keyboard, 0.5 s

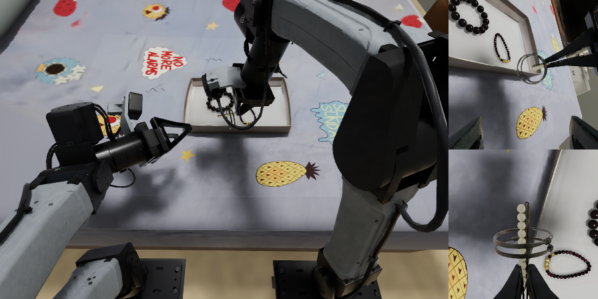R 36 422 347, -25 97 -6, -23 0 97, 6. L -97 410 273, 74 34 58, 52 -83 -18, 64. Camera 564, 0 87 50, 100 0 0

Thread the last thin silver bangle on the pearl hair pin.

R> a32 f10 w15 e20 x5 L> d1 w1
